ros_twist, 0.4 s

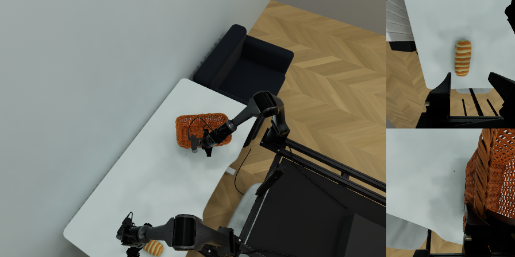R 306 -81 119, 31 -11 -94, 56 -78 28, 12. L 303 467 132, -1 0 -100, 0 -100 0, 86. Camera 70 439 1280, 25 -43 -86, -86 -50 0

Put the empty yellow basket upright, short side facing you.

right_twist: {linear: {x: 0.038, y: -0.133, z: 0.001}, angular: {x: 0.00, y: 0.00, z: -0.42}}
right_gripper: {position: 0.000}
left_twist: {linear: {x: 0.000, y: 0.000, z: 0.000}, angular: {x: 0.00, y: 0.00, z: 0.00}}
left_gripper: {position: 0.086}
